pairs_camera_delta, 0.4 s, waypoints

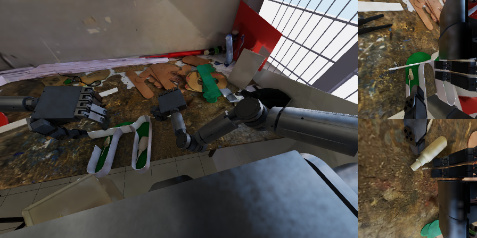R -58 -31 713, 12 55 83, -49 76 -43, 46, tips -108 -45 147, -124 -93 149, -101 -111 148, -51 -80 42, -35 -101 41. L -357 35 500, -1 51 86, 72 -60 36, 59, tips -110 50 146, -129 112 148, -106 130 147, -47 84 40, -29 104 41. Base. Head -14 52. Camera 568, 0 -61 -79

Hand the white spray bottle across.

R: position x=+0 y=+0 z=+1 rotation rx=-0.1 ry=-0.2 rz=-0.1 grip=-27 thumb thumb_x=+0 thumb_y=-6 thumb_z=-4 index index_x=+2 index_y=+3 index_z=-7 middle middle_x=+19 middle_y=+21 middle_z=-11 ring ring_x=+0 ring_y=+0 ring_z=-1 little little_x=+0 little_y=+0 little_z=+0 | L: position x=+0 y=+0 z=+0 grip=-1 thumb thumb_x=+0 thumb_y=+1 thumb_z=-1 ring ring_x=+0 ring_y=+0 ring_z=+0 little little_x=+0 little_y=+0 little_z=+0 | base forward=+0 left=+0 turn_left=+0.0 | head pan=+0.1 tilt=-0.1
